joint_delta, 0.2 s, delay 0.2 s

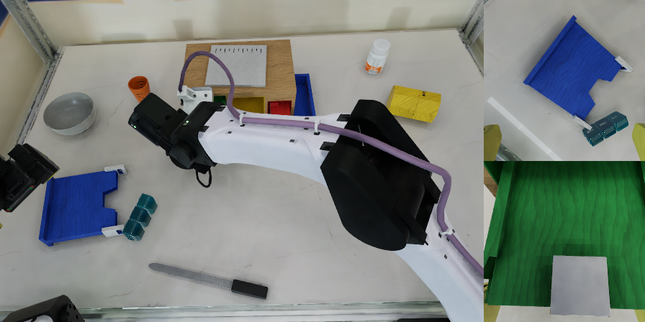R joints 58 138 113 -38 36 49, 384 116 62, 70 0 -72, 0 -100 0, 87. L joints 19 51 54 -68 -1 -31, 188 367 180, 39 15 -91, 72 -66 20, 92. Camera -41 14 619, 54 4 -84, -1 -100 -5

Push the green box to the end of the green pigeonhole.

R519452450504518522499 L500500500500500500501
